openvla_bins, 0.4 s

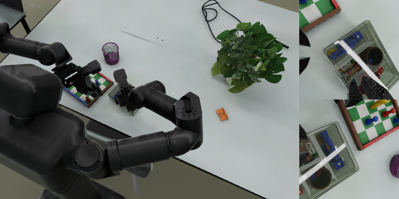R -127 -3 1336, -25 2 97, 91 -35 24, 16. L -244 -29 1353, 44 36 82, 28 81 -51, 16. Camera 1236, 0 -51 -86

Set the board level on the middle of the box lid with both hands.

107 114 127 100 150 169 65 105 98 125 117 99 114 65
